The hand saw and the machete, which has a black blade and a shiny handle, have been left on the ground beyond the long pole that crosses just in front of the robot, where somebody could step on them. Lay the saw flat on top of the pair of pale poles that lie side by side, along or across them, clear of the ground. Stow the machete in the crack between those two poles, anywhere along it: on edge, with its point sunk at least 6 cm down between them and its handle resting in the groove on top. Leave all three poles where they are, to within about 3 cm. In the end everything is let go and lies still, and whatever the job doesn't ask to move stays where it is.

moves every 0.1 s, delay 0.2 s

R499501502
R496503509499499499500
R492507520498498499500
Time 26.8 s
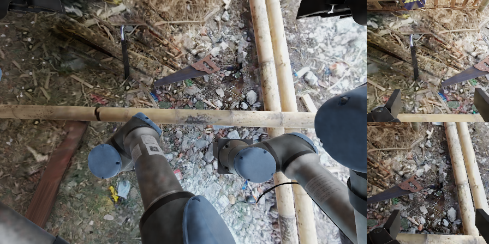C586 R575587317501588548600499499088 L422586322501587549600500498087

R488512532497496498500
R484517542497495498500
R481524551496494497500
R477532559495493497500
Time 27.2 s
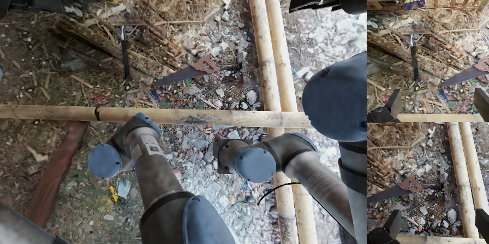C586 R572590325501589545600497502088 L422586322501587549600500498087

R474541565493491497500
R472551569493491497500
R472562571493490496500
R472575572493490496500
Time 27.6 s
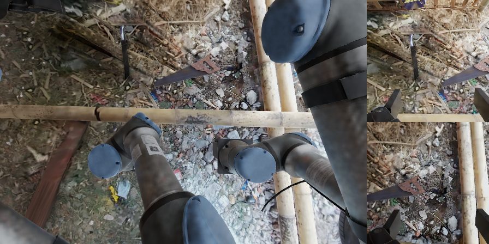C586 R564602346501592539599494512088 L422586322501587549600500498087

R471586570492489496500
R472597566491489497500
R474607560491489497500
R476616552491488497500
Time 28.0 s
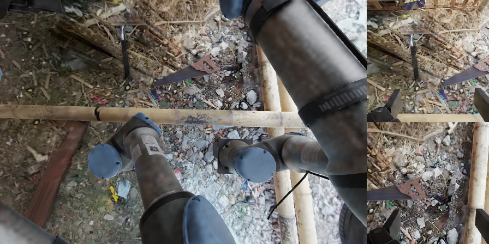C586 R555630372501595530596491525088 L422586322501587549600500498087

R479623543492488497500
R482627533492488498500
R485630523492489499500
R489630513492489499500
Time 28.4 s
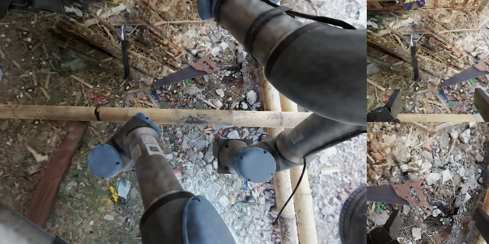C586 R547671390501598520591492540088 L422586322501587549600500498087

R494627503492490499500
R497621494493491499500
R499614487493492499500
R501604482494492499500
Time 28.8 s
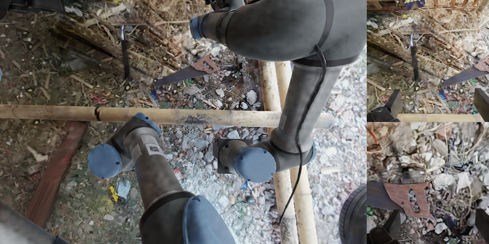C586 R543717394500600510585495552088 L422586322501587549600500498087

R502592480494492499500
R503577479495493500500
R503562480496495500500
R503545484498497500500
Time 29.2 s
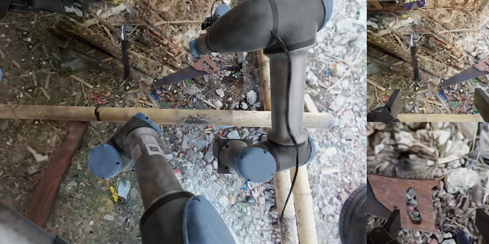C586 R543754388500600502580499561088 L422586322501587549600500498087

R502528490
R500512496
R499504499
hold
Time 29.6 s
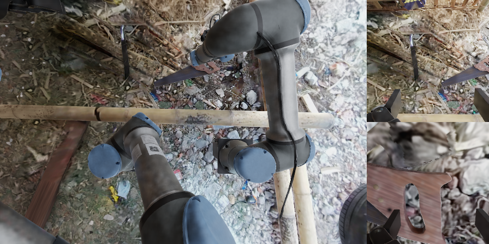C586 R544769382500600499577500563088 L422586322501587549600500498087

hold
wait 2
R500502500500499500488
R500504499500499501488
R499507498500499501476
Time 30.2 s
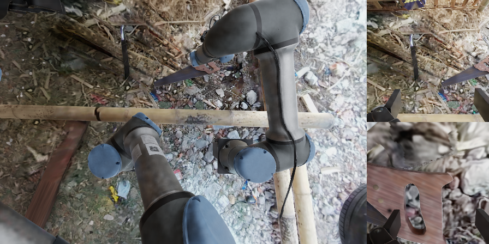C586 R544769382500600499577500564088 L422586322501587549600500498087

R499510497500500501487
R500511496500500500476
R499511496500499500487
R498511497500499500483
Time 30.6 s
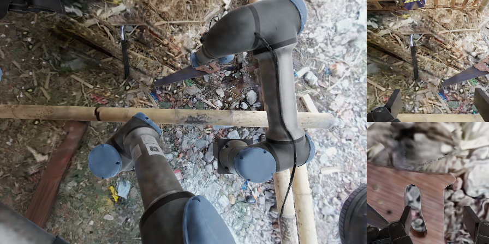C586 R544772381500600499577501564064 L422586322501587549600500498087

R499512497500499500493
R499512498500500500494
R500512498
R499513500
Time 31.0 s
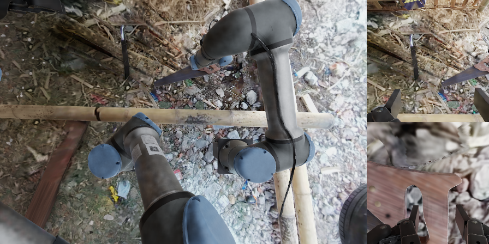C586 R543776380500600499576501565046 L422586322501587549600500498087

R500513500
R500512500
R500510500
R500508500
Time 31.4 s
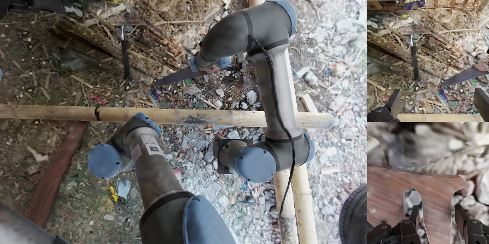C586 R543780380500600499576501565046 L422586322501587549600500498087

R500506500
R500503500
hold
R500500500500500500460
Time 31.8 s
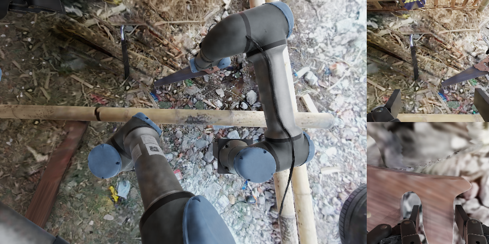C586 R543783380500600499576501565046 L422586322501587549600500498087

R500500500500500500460
R500500500500500500460
R500500500500500500463
R500500500500500500463
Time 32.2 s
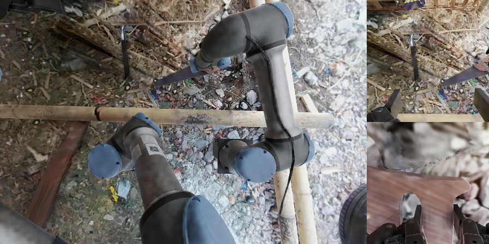C586 R543783380500600499576501565038 L422586322501587549600500498087

R500500499500500500463
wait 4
R500494500
R500488500
R500482501
R500485502
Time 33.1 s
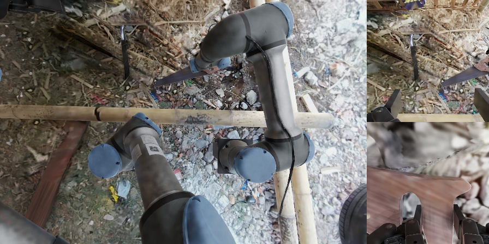C586 R543783380500600499576501565038 L422586322501587549600500498087

R500485502
R500485502
R500481502
R500485502
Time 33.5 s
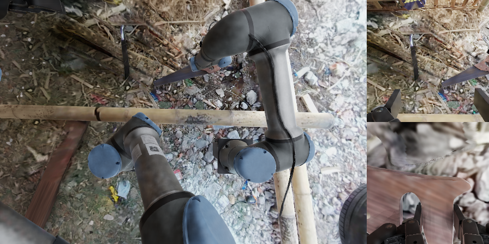C586 R543778380500600499576501565038 L422586322501587549600500498087

R500491502
R500496502
R500498501
R500498501
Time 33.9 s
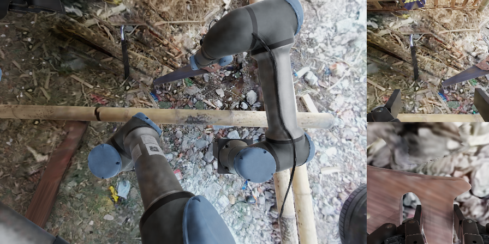C586 R543774380500600499576501565038 L422586322501587549600500498087

R500498502
R500497502
R500498502
R500499501
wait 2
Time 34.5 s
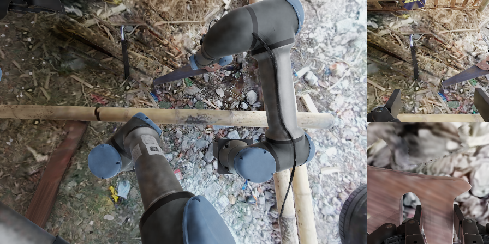C586 R543773380500600499576501565038 L422586322501587549600500498087

R503499504
R510496515500502500490
R523492532500505501490
R537486548500508501490
R553479559499510501490
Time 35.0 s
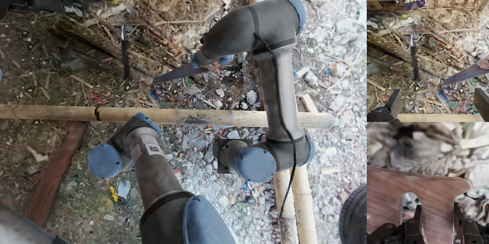C586 R545772383500600500577501564038 L422586322501587549600500498087

R568470565499511501490
R585461568499513501490
R599452564499514501490
R612443557499515501490
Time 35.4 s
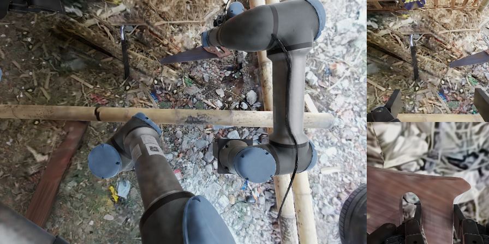C586 R565763405498600500584502554038 L422586322501587549600500498087

R621435546499516502490
R627429532499516502490
R627426517499515502490
R623426502499514502490
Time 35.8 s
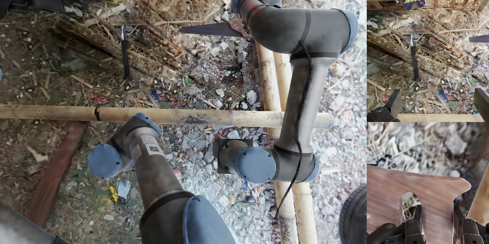C586 R606742424497600499593503537038 L422586322501587549600500498087

R612430491499513502490
R598437482500511501490
R581447479500509501490
R560460479500507501490
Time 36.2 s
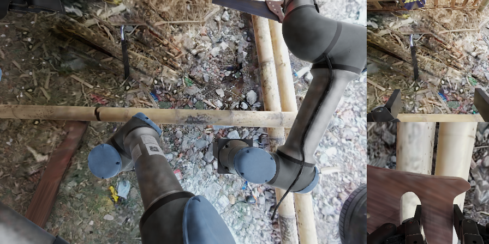C586 R649715425494600499598506520038 L422586322501587549600500498087

R537472487500505501490
R515491492
R503499498
R499502500
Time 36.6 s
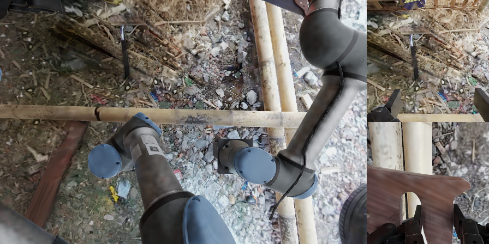C586 R669701419494600500599506512038 L422586322501587549600500498087

R499502500
R499502500
R499502499
R499502499
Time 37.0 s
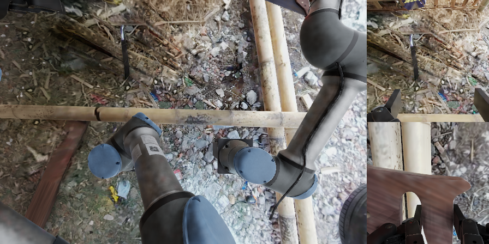C586 R670700419493600500599506512038 L422586322501587549600500498087

hold
hold
hold
R501510502500500498490
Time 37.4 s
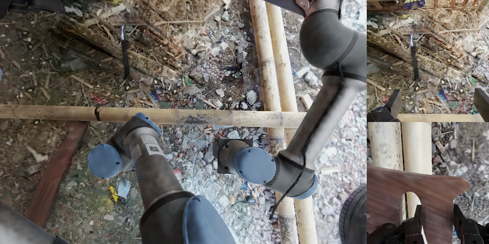C586 R669701418493600500599507512038 L422586322501587549600500498087

R502538504501500495490
R502572504501500492490
R500595500500500491490
R499591497500500491490
R498566495500500493490
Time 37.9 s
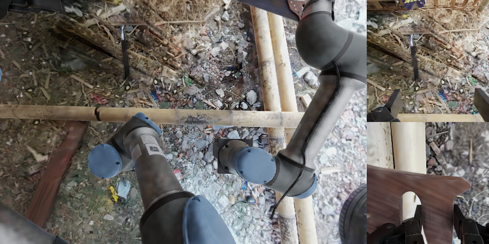C586 R670716420500600501599500512038 L422586322501587549600500498087

R498533496500500496490
R499510498
R499502499
R499502499
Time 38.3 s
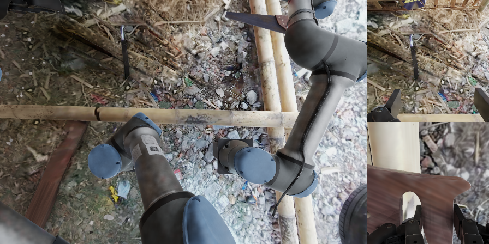C586 R670737419507600501599493512038 L422586322501587549600500498087

R499502499
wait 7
R501503500
R501506500
R502511500
R502512501501499500490
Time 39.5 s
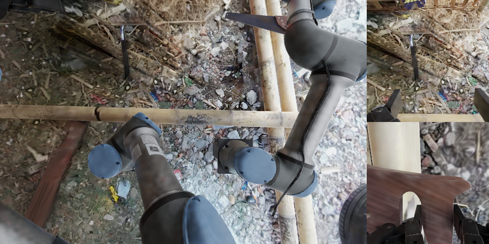C586 R670738418507600501599493512038 L422586322501587549600500498087

R503514501
R503513501
R503512500
R502509501
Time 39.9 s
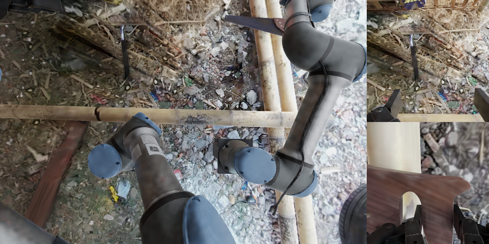C586 R670743418507600501599492513038 L422586322501587549600500498087

R502506500
R502504500
R502502500
R502501500
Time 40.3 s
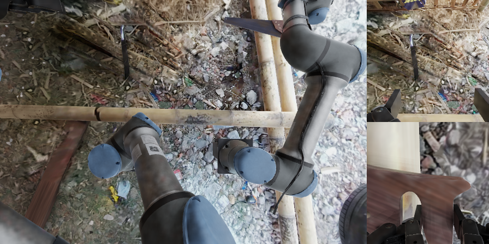C586 R670746418507600501599492513038 L422586322501587549600500498087

R502499501
hold
R501500500500500500514
R501499500500500500510
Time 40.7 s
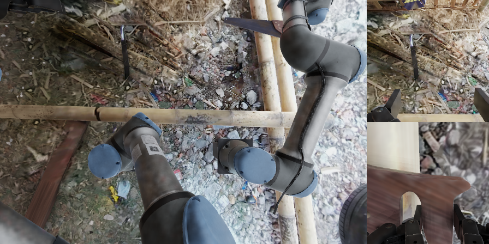C586 R670747419508600501599492513038 L422586322501587549600500498087

R501499500500500500510
R501499500500500500505
hold
hold
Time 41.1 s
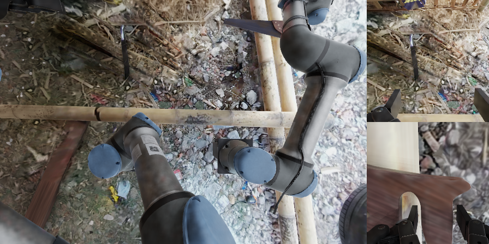C586 R670747418507600501599492513048 L422586322501587549600500498087

R499494500
R499488500
R499488500
R499487501
R498486500
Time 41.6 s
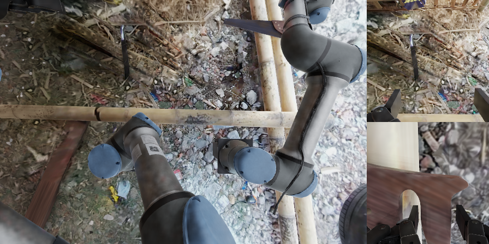C586 R671744418507600501599492513048 L422586322501587549600500498087

R498481500
R498481501
R498487501
R498487501
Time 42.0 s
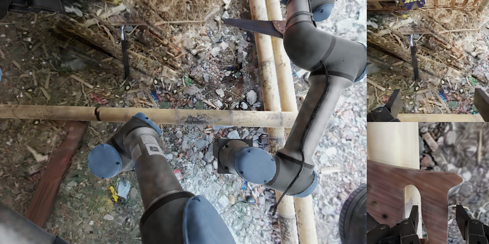C586 R670740418507600501599492513048 L422586322501587549600500498087

R497485500
R498486501
R498493501
R499498502
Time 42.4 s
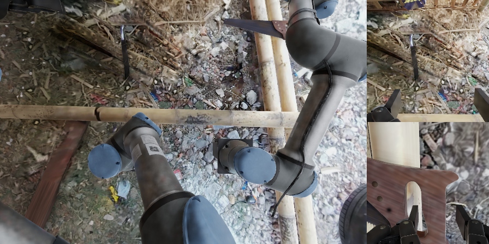C586 R670735418507600501599492513048 L422586322501587549600500498087

R499499502
hold
hold
hold
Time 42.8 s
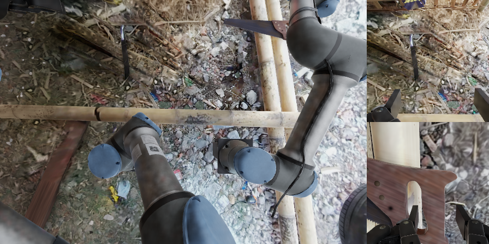C586 R670734418507600502599492513048 L422586322501587549600500498087

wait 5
L498500502500499499500
L496500504499497498500
L493500508499495497500
L491500510499493496500
L489500513499492495500
L488500515499491495500
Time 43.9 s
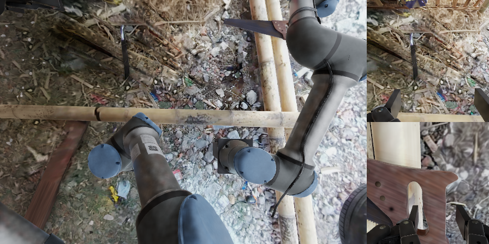C586 R670734418508600501599492513048 L420586323502588548600497502087

L486501518498489494500
L484502520498488493500
L481503522497486492500
L480505525497485492500
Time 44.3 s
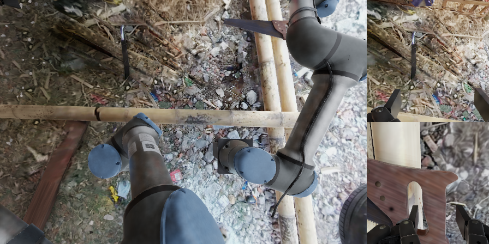C586 R670734418508600501599492513048 L416586329502588547599490514087

L479507527497483491500
L478509530497482491500
L476511532497481490500
L476513535496480490500
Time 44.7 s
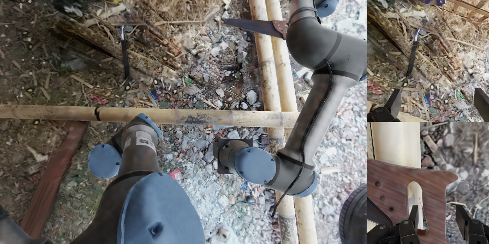C586 R670734418508600501599492513048 L408589338503590544592481533087

L475516536496479490500
L475519538496479490500
L474523540496478490500
L474526542496477490500
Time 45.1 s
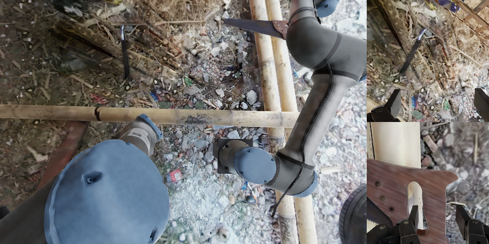C586 R670734418508600501599492513048 L400594350503592540578472556087

L475530543495475490500
L475534544495475490500
L476537545495474490500
L477541545495474490500
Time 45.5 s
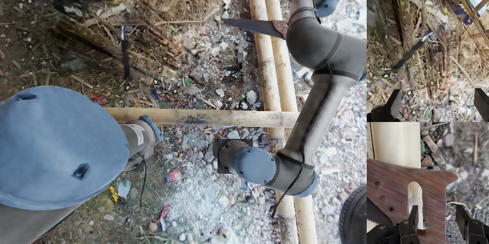C586 R670734418508600501599492513048 L391603365504593536554468578087

L479545545495473490500
L480550545495473491500
L481553544495473492500
L483556543495473492500
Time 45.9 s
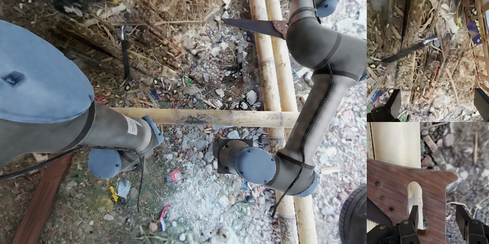C586 R670734418508600501599492513048 L383618381505595531522469592087

L485559542495472492500
L487563541495472492500
L489566539494472493500
L491568537494472493500
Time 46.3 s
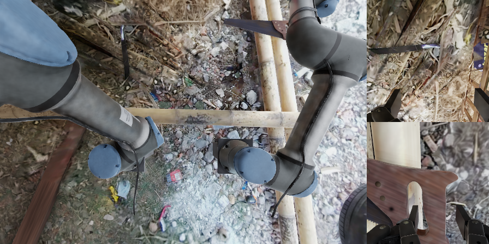C586 R670734418508600501599492513048 L377639397504596526486474596087

L494570535494472494500
L496572532495473495500
L498574529495474495500
L499574526495474496500
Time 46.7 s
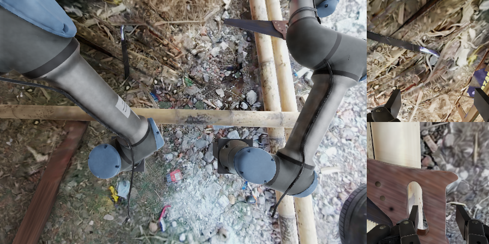C586 R670734418508600501599492513048 L374663410504598521452484586087

L501575523495474496500
L504574520496474497500
L505574516496475497500
L507573514496476497500
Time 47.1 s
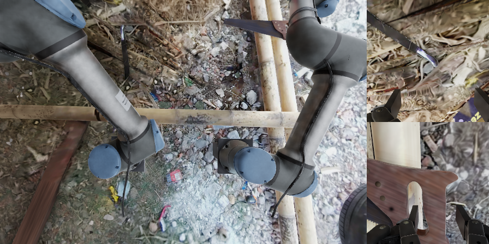C586 R670734418508600501599492513048 L374690419503599516426492567087

L507571511496477497500
L509569509496478498500
L509566506496478499500
L510564504496480499500
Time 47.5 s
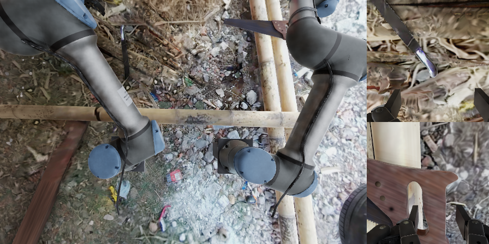C586 R670734418508600501599492513048 L376715424503599512409497542087

L510561501497481499500
L510557499498483499500
L510553498498483500500
L510549498498485500500
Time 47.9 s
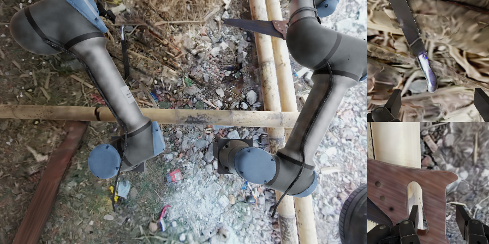C586 R670734418508600501599492513048 L380738425501600508402500518087

L510544497498486500500
L509539496498488500500
L508533496498490500500
L506528497498492500500
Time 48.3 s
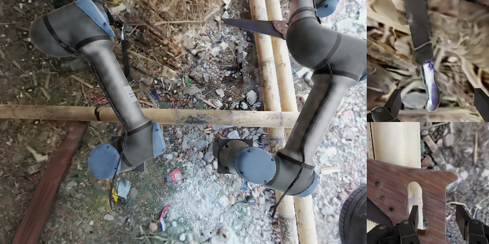C586 R670734418508600501599492513048 L383755424500600505400500499087

L505522497499493500500
L504516498500495500500
L503510499
L502506499
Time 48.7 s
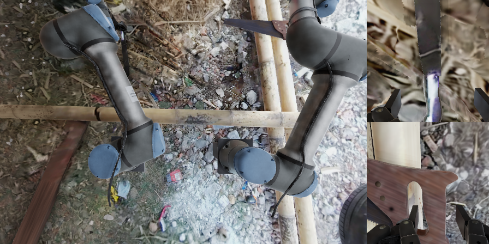C586 R670734418508600501599492513048 L385764423500600503401500489087

L501503499
hold
hold
hold
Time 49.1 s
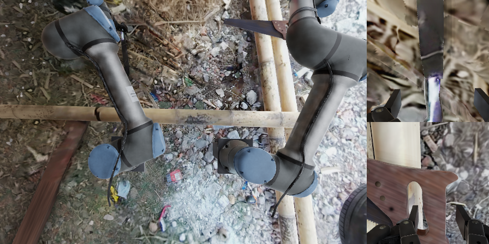C586 R670734418508600501599492513048 L385766422500600504401500488087

L501503500499499500489
L501505500499499500489
L501508500500499500479
L501510500500500500489
L502511500500500500479
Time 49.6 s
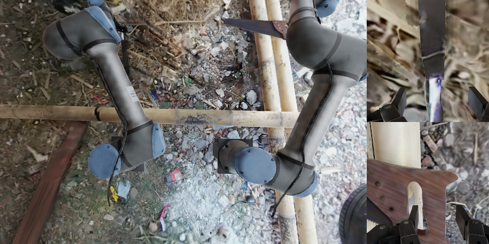C586 R670734418508600501599492513048 L386767422500600503401500487076

L502512500500500500489
L502512500500499500484
L501512501500499500494
L501512501500499500495
